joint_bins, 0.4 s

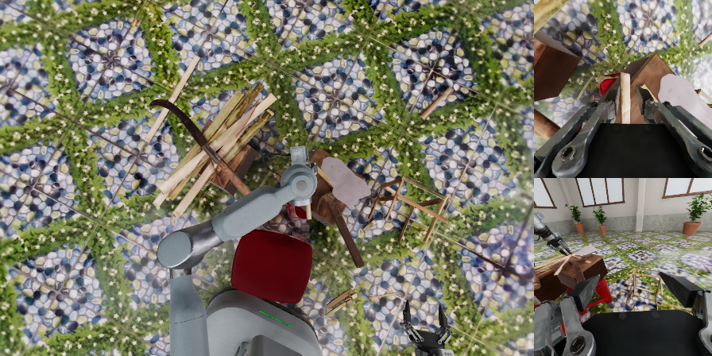R joints -100 61 70 135 41 -33 -24, 419 -316 542, 92 29 -28, 30 -95 0, 101. L joints -11 -55 39 -72 -150 24 -75, 672 190 410, 33 -8 -94, 49 -84 25, 28. Camera 509 282 1317, 6 2 -100, 44 -90 1

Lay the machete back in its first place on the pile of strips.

128 128 128 128 128 128 128 255 124 130 126 123 123 127 121 72
